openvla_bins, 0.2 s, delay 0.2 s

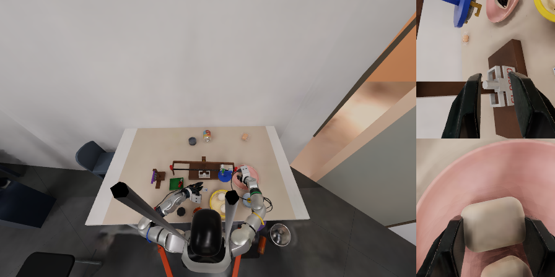R 236 270 1137, -20 -1 98, 95 -23 19, 45. L -37 287 950, 73 -22 64, -8 91 40, 25. Camera 1077, 0 -63 -78

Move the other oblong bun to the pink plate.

128 128 128 129 128 128 193 128 128 128 128 128 128 79
